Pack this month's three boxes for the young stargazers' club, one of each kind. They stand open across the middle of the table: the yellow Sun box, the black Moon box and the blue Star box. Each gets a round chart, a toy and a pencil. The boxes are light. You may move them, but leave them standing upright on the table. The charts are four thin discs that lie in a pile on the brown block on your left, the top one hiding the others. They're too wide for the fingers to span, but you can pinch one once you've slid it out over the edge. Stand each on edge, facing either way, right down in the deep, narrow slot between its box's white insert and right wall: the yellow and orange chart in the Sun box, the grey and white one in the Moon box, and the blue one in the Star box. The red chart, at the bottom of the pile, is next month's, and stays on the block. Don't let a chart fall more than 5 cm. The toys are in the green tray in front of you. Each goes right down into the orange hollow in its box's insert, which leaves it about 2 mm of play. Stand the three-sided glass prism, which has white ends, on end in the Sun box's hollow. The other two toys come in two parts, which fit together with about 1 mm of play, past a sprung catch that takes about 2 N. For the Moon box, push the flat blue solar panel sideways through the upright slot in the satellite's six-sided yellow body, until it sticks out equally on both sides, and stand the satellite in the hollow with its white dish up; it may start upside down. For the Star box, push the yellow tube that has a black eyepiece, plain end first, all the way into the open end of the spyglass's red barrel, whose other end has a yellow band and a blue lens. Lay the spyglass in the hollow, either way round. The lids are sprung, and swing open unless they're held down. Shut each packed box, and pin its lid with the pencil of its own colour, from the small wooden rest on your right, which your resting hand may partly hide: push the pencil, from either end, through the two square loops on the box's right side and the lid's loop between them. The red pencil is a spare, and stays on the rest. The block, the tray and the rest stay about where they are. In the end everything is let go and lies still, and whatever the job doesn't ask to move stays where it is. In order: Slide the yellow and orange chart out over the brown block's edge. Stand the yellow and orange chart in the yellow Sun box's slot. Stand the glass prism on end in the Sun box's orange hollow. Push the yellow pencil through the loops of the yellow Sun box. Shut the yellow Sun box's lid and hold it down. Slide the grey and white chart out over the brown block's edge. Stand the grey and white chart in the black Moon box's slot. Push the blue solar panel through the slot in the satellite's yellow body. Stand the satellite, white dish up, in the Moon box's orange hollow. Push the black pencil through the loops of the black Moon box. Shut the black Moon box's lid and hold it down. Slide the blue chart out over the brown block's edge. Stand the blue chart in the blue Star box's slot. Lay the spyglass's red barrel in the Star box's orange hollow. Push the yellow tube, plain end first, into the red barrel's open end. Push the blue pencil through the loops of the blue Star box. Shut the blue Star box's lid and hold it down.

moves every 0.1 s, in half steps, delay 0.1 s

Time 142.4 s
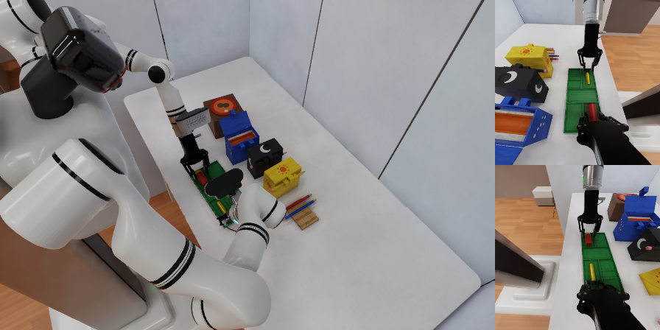C553 R488708359472586542584501555026e495620276 L466707394527587458416500445034e394619443

R500508506 L500508494
R498510506 L502510494
R500510506 L502510494
R500508504 L502508496
R500504502500500498473 L500506496500500500466
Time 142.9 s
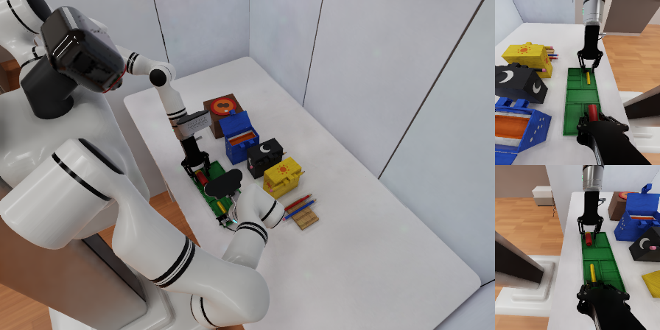C553 R487710360472586542584501554026e494621277 L466709393527587458416500445034e395620442

R502502500500500498473 L500502498500500500466
R502500502500500500483 L498502498500500500478
R502500500500500500485 L498502500500500500479
R502500500500500500485 L498500500500500500479
R500500500500500500485
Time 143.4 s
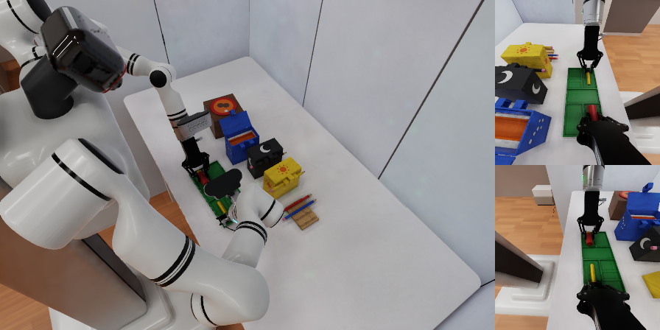C553 R487711360472587542584500555015e495620278 L466710393527586458416500445022e395620442

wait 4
R500470500 L498470500
R500440500 L498440500
R531458514502492500490 L532458500502494498490
R556490527502486500490 L560492500502488498490
R556502533502490500490 L562502490500490498490
R535478546502486504490 L559480488500486498490
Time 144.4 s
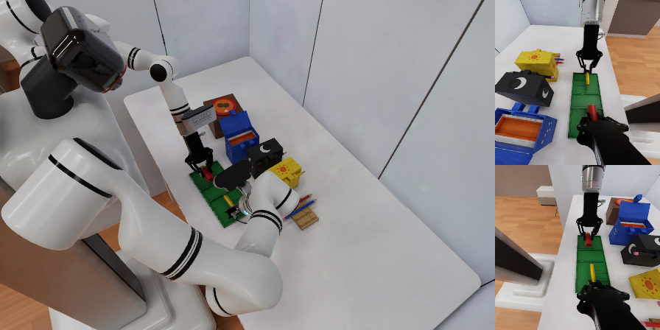C553 R494704363470586541580500559015e500617282 L472703393529587460420499441022e398618443

R533460550502480504490 L562462490500482498490
R506440558504484502490 L541444489500486496490
R473434550502488502490 L515434489500492498490
R474460526502492502490 L502460498
R496488506 L506486506
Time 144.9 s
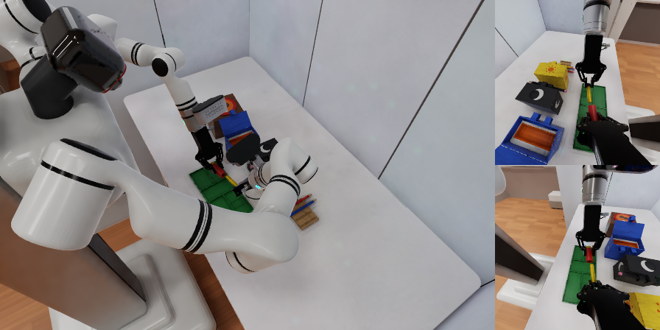C553 R496693374463584539573500569015e506612294 L480693390534586463427499431022e403618443

R504500496
R502500498
hold
hold
hold
hold
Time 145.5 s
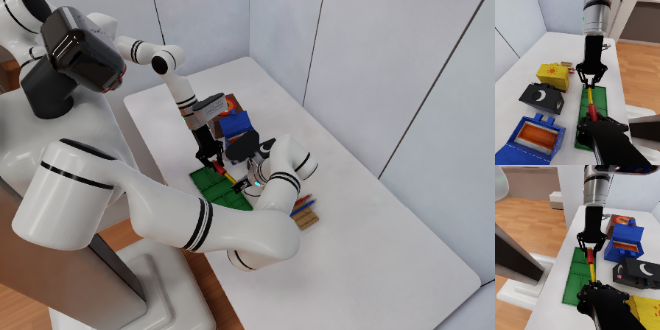C553 R495692375463584539572500569015e506612295 L481692390534587463427500431022e404617443

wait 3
R498504498504498504490
R494506498506498506490
R490506501504500506490
R490500507
R491498509
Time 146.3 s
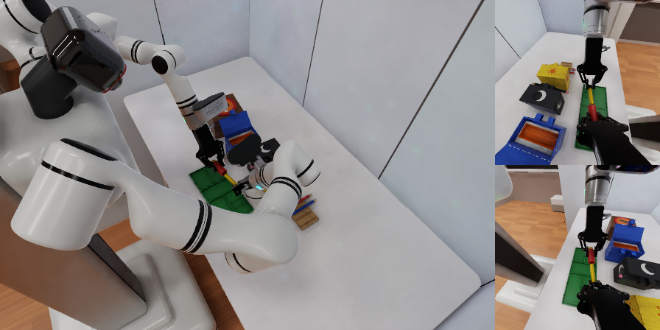C553 R495693375461582541572500570015e505613294 L481692390534587463427500431022e404617443

R489498511
R487500515
R487500515
R487498515
R487498513
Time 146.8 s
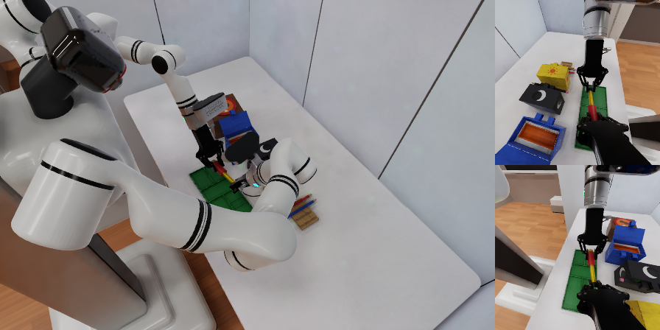C553 R493693377460582541572500569015e505613295 L481692390534587463427500431022e404617443

R487500513
R487500513
R485498513
R485498513
R487500513
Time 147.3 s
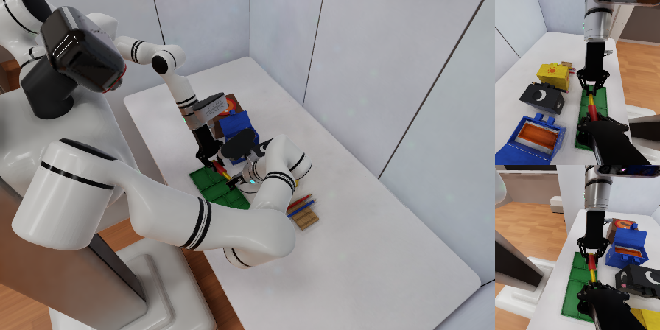C553 R491693379460582541572500569015e505614297 L481692390534587463427500431022e404617443

R487500513
R485500513
R485500513
R485500513
R487500511
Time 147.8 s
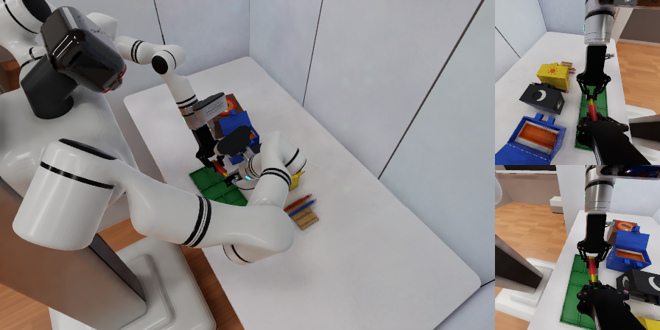C553 R489693382460582541572500569015e505614298 L481692390534587463427500431022e404617443

R490500507
R492500504
R494500502
R494500502
R494500502
R494500502
R494500500
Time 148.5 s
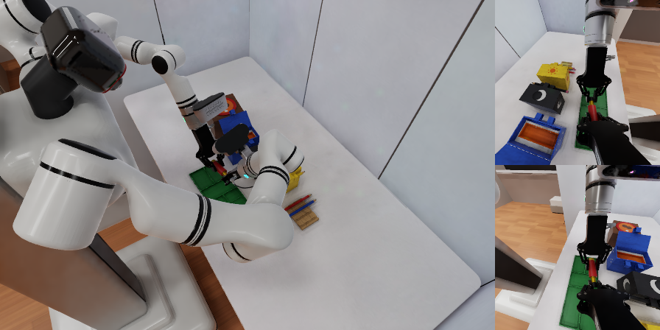C553 R488693383461582541572500569015e504614299 L481692391534587464427500431022e404617443

R496498500
hold
hold
R498500500500500500514
R498500500500500500510
R498500500500500500508
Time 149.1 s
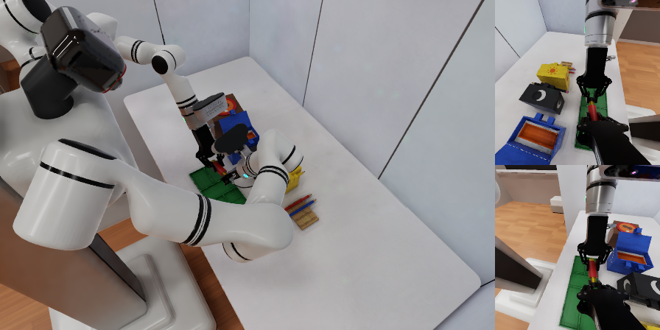C553 R487693383460582541572500570020e504614299 L481692390534586463427500431022e404617443

L496502500
L496502500
L496502500
R515476487
R527450476
